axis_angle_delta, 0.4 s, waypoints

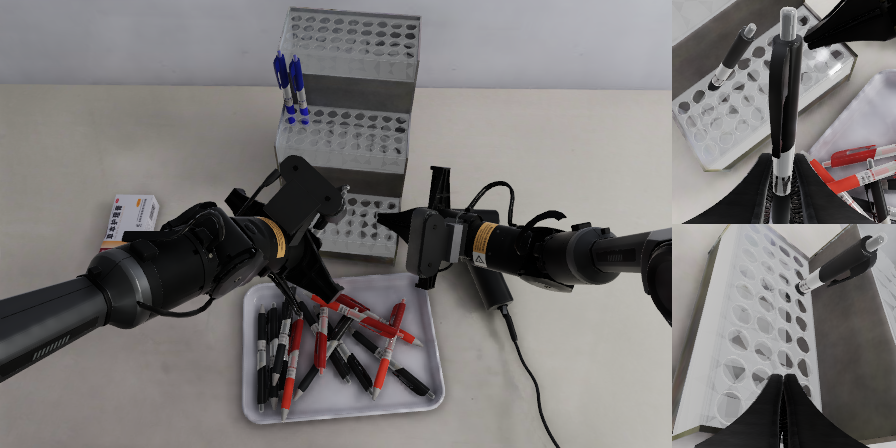R 419 -40 74, 44 80 -42, 76 -8 65, 0. L 336 63 152, 52 -28 -81, -66 -73 -17, 10. Camera 12 5 718, 52 4 -85, 4 -100 -2

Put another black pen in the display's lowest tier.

right position: -0.2 0.2 -1.2; rotation: -0.01 0.77 0.64 0.4
left position: 5.0 3.6 2.4; rotation: -0.63 -0.78 0.08 20.8; gripper: 0.0
